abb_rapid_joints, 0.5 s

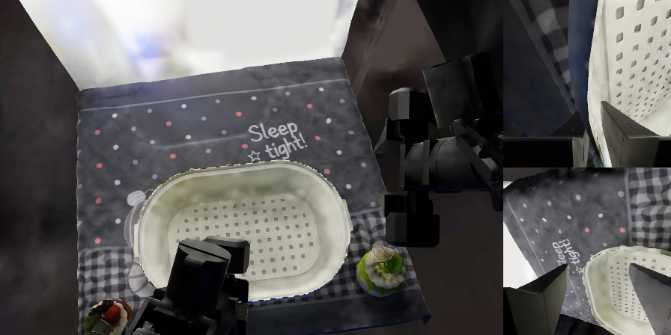R joints 8 97 83 -49 -9 110, 406 -165 154, 42 22 -88, -90 21 -38, 53. L joints -29 90 45 -13 12 -104, 297 43 37, 34 -43 -83, 86 -21 47, 9. Camera 168 53 691, 45 -8 -89, -17 -99 0
T_ROB_R: MoveAbsJ [7.6,97.2,82.7,-48.6,-9.3,109.7], vmax, fine, tool0;
T_ROB_R: g_MoveTo 52.5;
T_ROB_L: MoveAbsJ [-28.8,90.0,44.7,-13.0,12.4,-103.5], vmax, fine, tool0;
T_ROB_L: g_MoveTo 8.7;

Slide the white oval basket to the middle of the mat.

T_ROB_R: g_MoveTo 52.3;
T_ROB_L: MoveAbsJ [-28.8,90.1,44.7,-12.9,12.3,-103.6], vmax, fine, tool0;
T_ROB_L: g_MoveTo 2.3;
